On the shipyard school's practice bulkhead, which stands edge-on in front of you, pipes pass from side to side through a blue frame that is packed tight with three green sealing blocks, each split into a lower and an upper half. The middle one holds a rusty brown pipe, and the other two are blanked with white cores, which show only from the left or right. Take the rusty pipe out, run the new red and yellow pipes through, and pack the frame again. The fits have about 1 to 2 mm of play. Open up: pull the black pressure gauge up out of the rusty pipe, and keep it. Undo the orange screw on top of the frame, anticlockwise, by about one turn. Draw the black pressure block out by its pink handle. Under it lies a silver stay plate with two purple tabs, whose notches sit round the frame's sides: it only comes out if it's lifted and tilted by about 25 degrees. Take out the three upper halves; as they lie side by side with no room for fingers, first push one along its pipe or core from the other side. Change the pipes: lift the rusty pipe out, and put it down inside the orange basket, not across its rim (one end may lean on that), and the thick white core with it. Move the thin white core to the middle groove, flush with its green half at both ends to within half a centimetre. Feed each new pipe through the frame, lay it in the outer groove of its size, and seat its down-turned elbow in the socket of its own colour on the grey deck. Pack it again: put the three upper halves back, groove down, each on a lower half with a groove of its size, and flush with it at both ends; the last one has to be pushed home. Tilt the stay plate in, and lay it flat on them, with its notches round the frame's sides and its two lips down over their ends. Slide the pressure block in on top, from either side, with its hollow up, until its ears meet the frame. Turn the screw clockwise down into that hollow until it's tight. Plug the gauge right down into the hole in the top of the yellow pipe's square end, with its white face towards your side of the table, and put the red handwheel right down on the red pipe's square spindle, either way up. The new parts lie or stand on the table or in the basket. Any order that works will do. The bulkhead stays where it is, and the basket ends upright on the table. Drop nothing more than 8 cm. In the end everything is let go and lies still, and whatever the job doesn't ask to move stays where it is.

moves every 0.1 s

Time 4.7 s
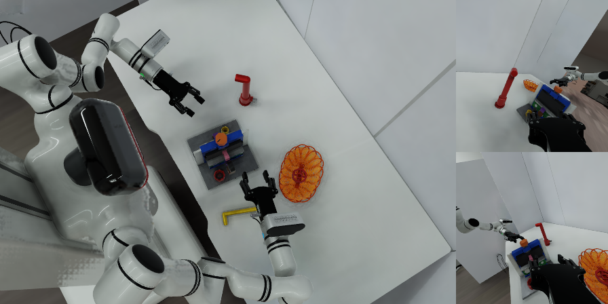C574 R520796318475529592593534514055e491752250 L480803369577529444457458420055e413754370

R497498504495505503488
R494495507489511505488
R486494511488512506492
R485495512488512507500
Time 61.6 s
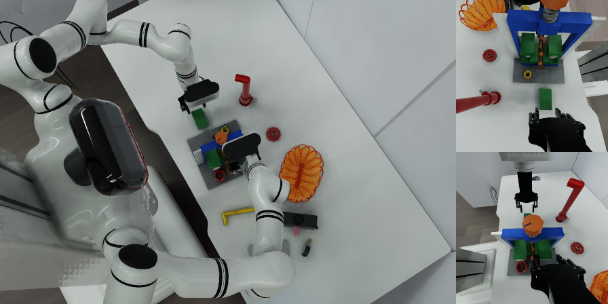C574 R511816336480587545592500540048e521722250 L477825377505599487409499459046e421736396

R495512508
R498506505
R498502502
R500500500500500500460
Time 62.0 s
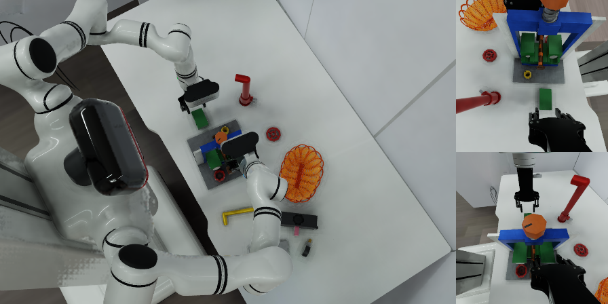C574 R510819337479587545591501540042e520724252 L477825377505599487409499459046e421736396

R500500500500500500460
R500500500500500500465
R500500500500500500465
R500500500500500500465
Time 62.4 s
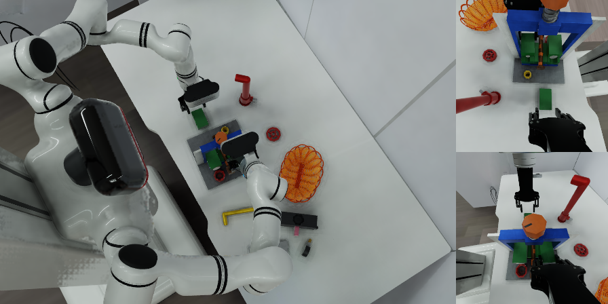C574 R510819337479587545591501540036e520724252 L477825377505599487409499459046e421736396

R500492500
R500484499
R508487485
R516494471
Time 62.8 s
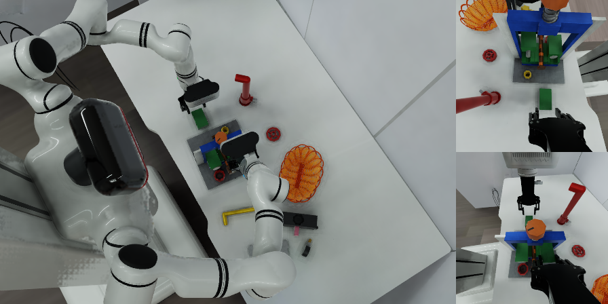C574 R510814335479586546591500542036e521721248 L477825377505599487409499459046e421736396

R514500471
R516501475e496503477
R519502474e494505477
R522506468
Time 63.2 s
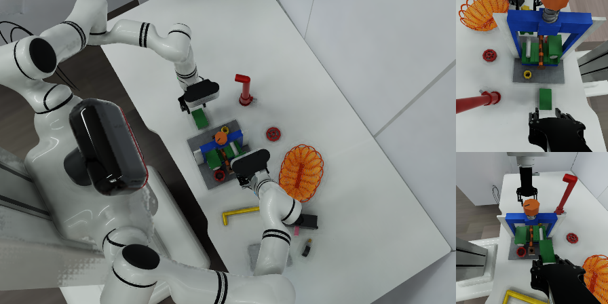C574 R517815324479587546591500542036e520722239 L477825377505599487409499459046e421736396

R515510468
R511515469
R507516470
R499516479
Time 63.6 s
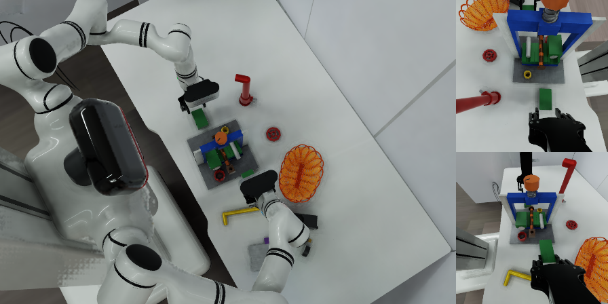C574 R521820313480587545591500541036e517724232 L477825377505599487409499459046e421736396

R493516487
R490515490
R491512493
R493510494
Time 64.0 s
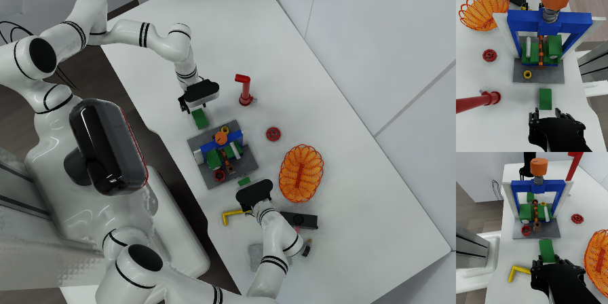C574 R518826309480587545591500541036e514727230 L477825377505599487409499459046e421736396

R495506497
R498506499e494508499
R499506499e494508500
R496507499
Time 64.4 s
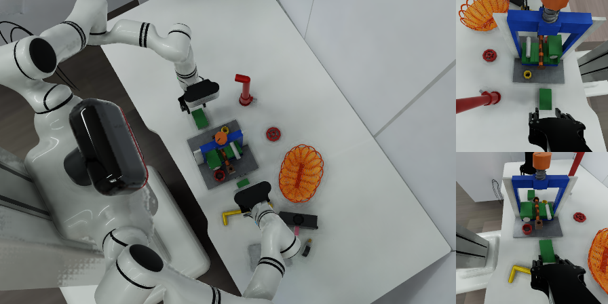C574 R517828308480587545591500540036e513729230 L477825377505599487409499459046e421736396

R497507499
R498506499
R498506499
R499504499
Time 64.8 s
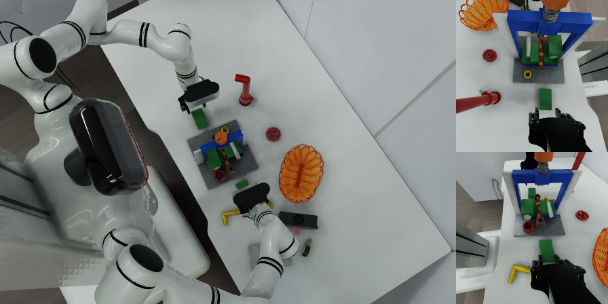C574 R517830308480587545591500541036e512731230 L477825377505599487409499459046e421736396

R499502500
hold
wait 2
R499501499500500500514
R499501499500500500512
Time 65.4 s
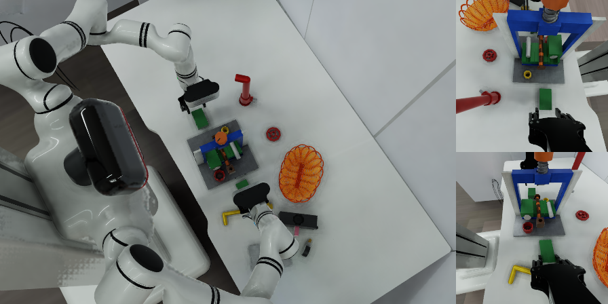C574 R517831308480587545591500540041e512731230 L477825377505599487409499459046e421736396

R499501499500500500510
hold
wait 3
R499485496
R498471491
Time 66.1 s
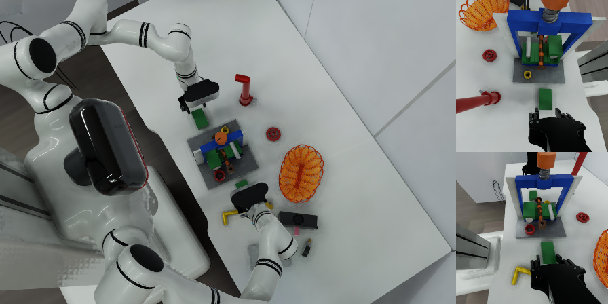C574 R515827308479586546591501541047e512729228 L477825377505599487409499459046e421736396

R492474497
R483482506
R476483514
R480485519
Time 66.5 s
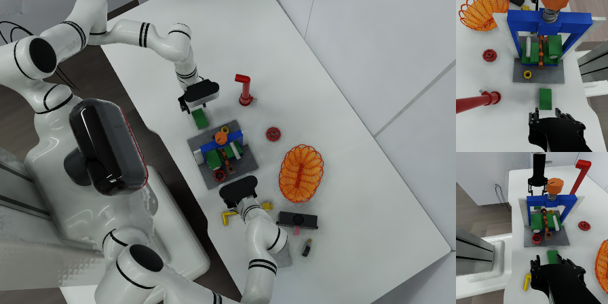C574 R507819311479587546592502539047e514724226 L477825377505599487409499459046e421736396

R481488523e503504512
R481489524e502508514
R486493516
R490496513
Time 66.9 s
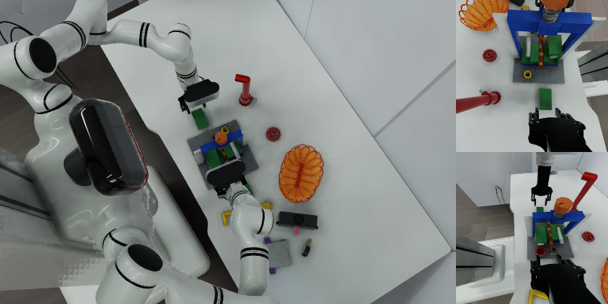C574 R501815319480587546592501540047e515726231 L477825377505599487409499459046e421736396

R490496513
R488495514
R491496510
R493497508
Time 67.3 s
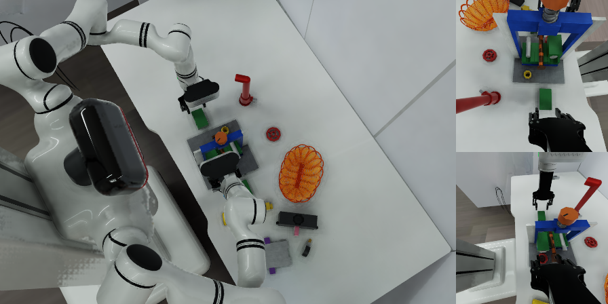C574 R497813324480587546592500540047e516727234 L477825377505599487409499459046e421736396

R495498507
R496498506
R496498505
R496498505
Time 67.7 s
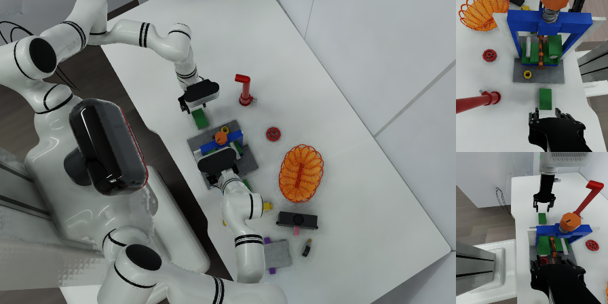C574 R495812326480587546592500540047e516728236 L477825377505599487409499459046e421736396

R496499505
R496499504
R497499502
hold
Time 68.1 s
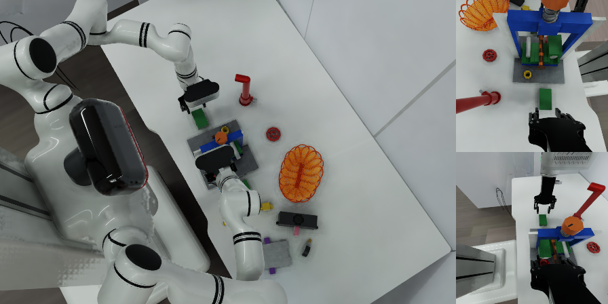C574 R494812327480587546592500540047e516728238 L477825377505599487409499459046e421736396

hold
hold
R497508505
R495517509
R494516510
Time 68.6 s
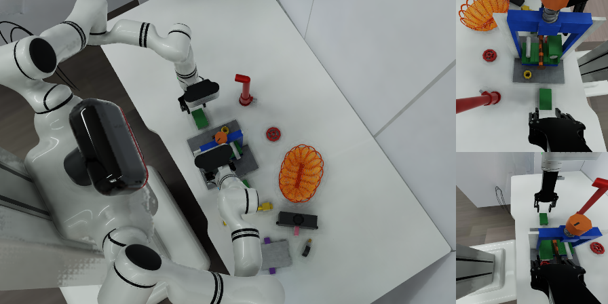C574 R493816329480587545592500540047e515730240 L477825377505599487409499459046e421736396

R495512509
R498506505
R499502502
R500500501500500500460
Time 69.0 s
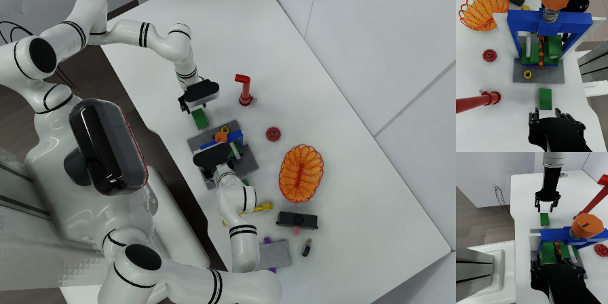C574 R492819331479587545591500541041e514732242 L477825377505599487409499459046e421736396

R501500500500500500460
R501500500500500500465
R501500500500501500465
R501500500500501500465
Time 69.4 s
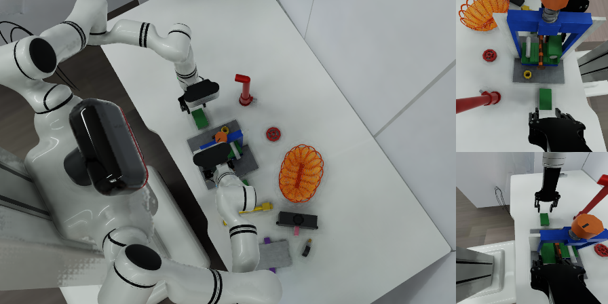C574 R492819331480587545592501540036e514732242 L477825377505599487409499459046e421736396

R501492499
R501484499
R509487486
R515495472
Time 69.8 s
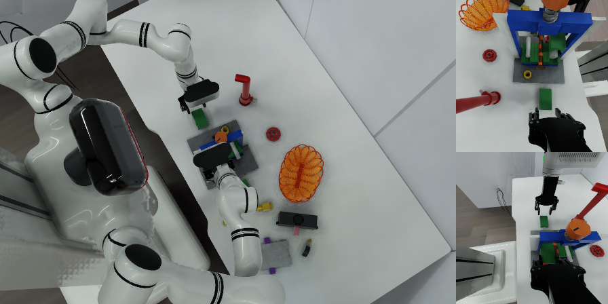C574 R494814328479586546591500541036e515729239 L477825377505599487409499459046e421736396

R515500473
R512501474
R511502470500500501490
R512505465
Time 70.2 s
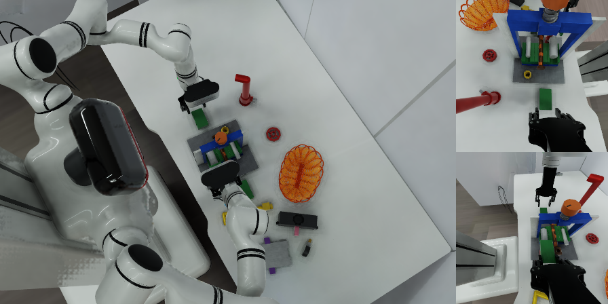C574 R498815316479586545591500542036e515725228 L477825377505599487409499459046e421736396

R512504466498501501490
R511504465
R512504466
R513505465498502501490
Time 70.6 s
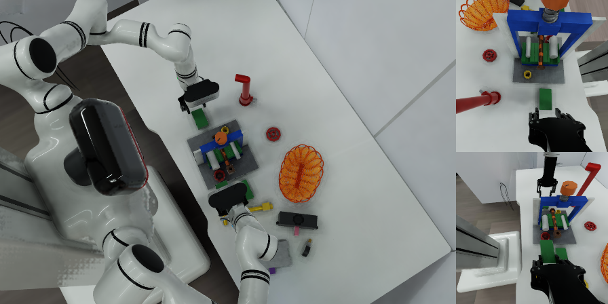C574 R502816303478587544590502543036e512721219 L477825377505599487409499459046e421736396

R514506465
R513506466
R514509467
R517511468
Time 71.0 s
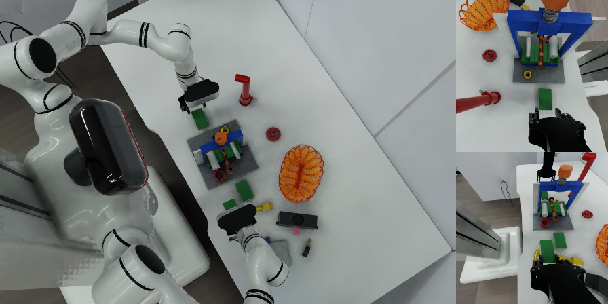C574 R508819290478587544590502543036e508720212 L477825377505599487409499459046e421736396

R516512471e486507489
R514512479e487511494
R509513488501502501490
R507512493
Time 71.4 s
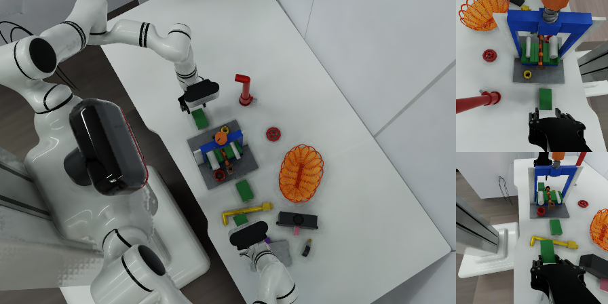C574 R515824282479587544591501541036e504723210 L477825377505599487409499459046e421736396

R506510494
R506507496501501500490
R503503499
R501504500
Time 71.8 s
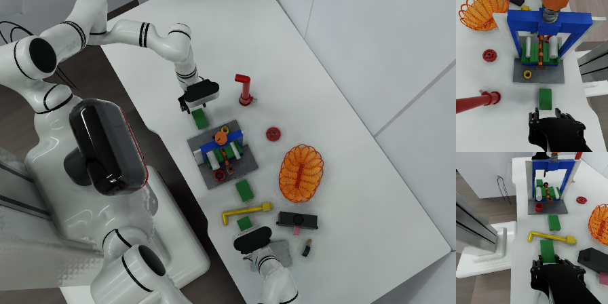C574 R517827280480587545591501541036e503725211 L477825377505599487409499459046e421736396

R500506500
R500506500
R500505501
R500505501
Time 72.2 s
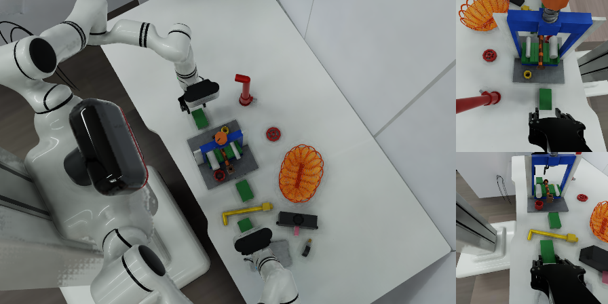C574 R518830279480587545591501541036e503727212 L477825377505599487409499459046e421736396

R500505501
R500503501
R499501502
hold
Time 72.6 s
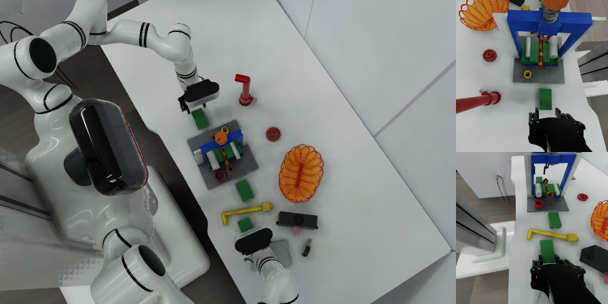C574 R518830280479587545591501540036e503727213 L477825377505599487409499459046e421736396

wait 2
R500501500501500500514
R500501500501500500512
R499501499500501500510
R499499500
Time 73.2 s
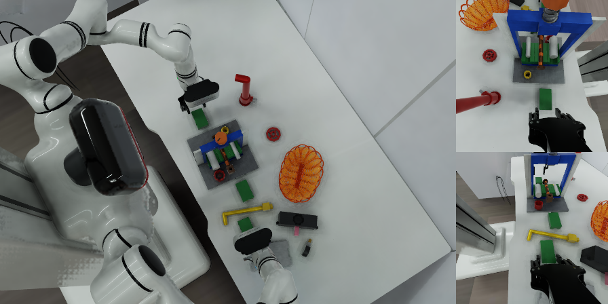C574 R517831280479586546592500540046e502728212 L477825377505599487409499459046e421736396

hold
R502500498
hold
R502488497
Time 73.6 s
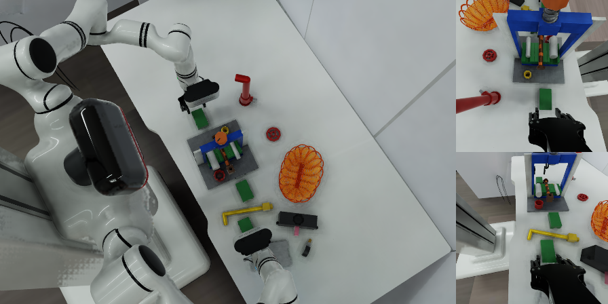C574 R517830280480587546592500540046e503727212 L477825377505599487409499459046e421736396

R504476494
R500479508498499501500
R494488524497499502500
R493492531499497500500
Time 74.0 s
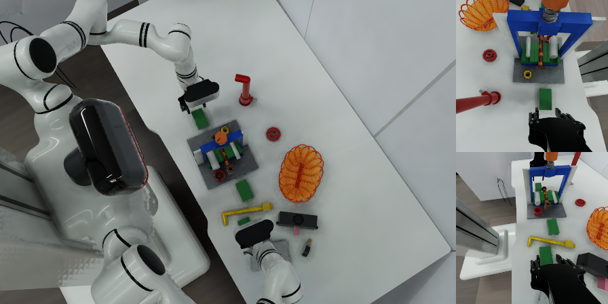C574 R516823285478587544592503540046e506723213 L477825377505599487409499459046e421736396

R493493531500498499485
R490494534500498500485e507508515
R491493533501498500490e506509516
R489494533
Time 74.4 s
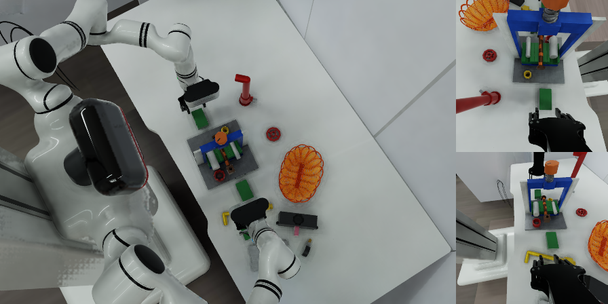C574 R513821297477587543591504540032e509725219 L477825377505599487409499459046e421736396

R489494534
R491493533502499499500
R490494532
R490495532501499499500
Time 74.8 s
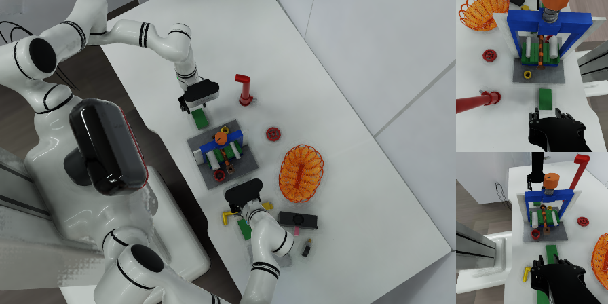C574 R510819309478587543592503540032e512726225 L477825377505599487409499459046e421736396

R490493533
R494495520502499499500e500506510
R494496515e499506507
R494498514
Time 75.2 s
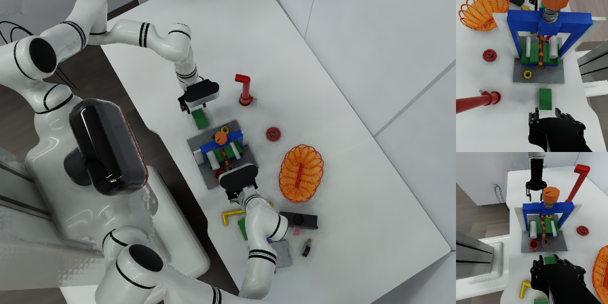C574 R508817317479587545592502540032e514728230 L477825377505599487409499459046e421736396

R493497516
R495498513
R496499510
R496498509501500499500
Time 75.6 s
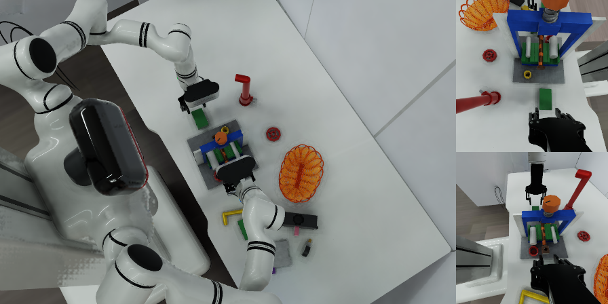C574 R507816321479587545592501540032e514729234 L477825377505599487409499459046e421736396

R496498508
R496499507
R497499507
R497499507
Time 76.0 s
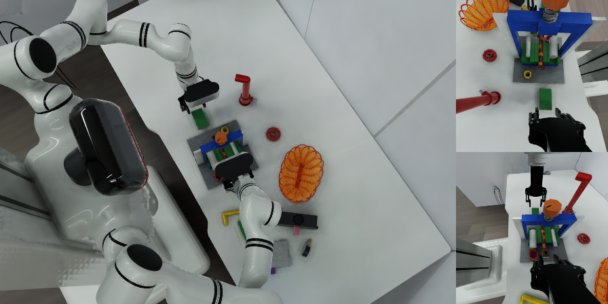C574 R506816324480587546592501540032e515729235 L477825377505599487409499459046e421736396

R498499506
R498500503
hold
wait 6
R497509505501500498500
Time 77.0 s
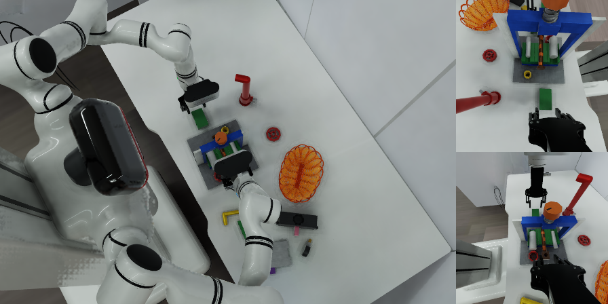C574 R505816325480587546591500540032e515730236 L477825377505599487409499459046e421736396

R495518509501501497500
R494516508
R497511507
R500505504
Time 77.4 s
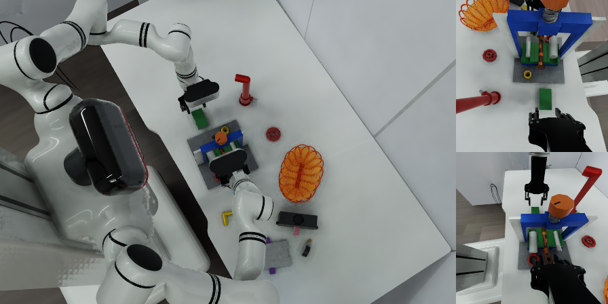C574 R504822328482587546592498540032e513733239 L477825377505599487409499459046e421736396

R499502501
R500500501501500500469
R500500501501500500469
R500500500500500500481
